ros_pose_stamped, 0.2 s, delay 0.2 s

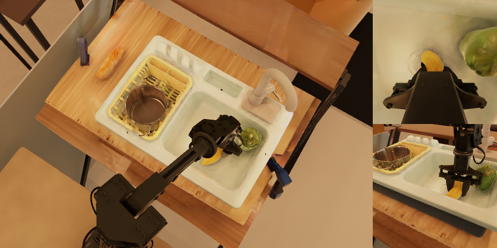R 330 -64 40, -4 -1 -100, 13 -99 0, 26. Camera 126 -110 854, 25 17 -95, 55 -83 0
pose: {position: {x: 0.3300, y: -0.0640, z: 0.0400}, orientation: {x: 0.998, y: 0.065, z: -0.021, w: 0.001}}
gripper: {position: 0.0259}

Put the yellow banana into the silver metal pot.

pose: {position: {x: 0.3303, y: -0.0630, z: 0.0863}, orientation: {x: 0.998, y: 0.065, z: -0.022, w: 0.001}}
gripper: {position: 0.0000}
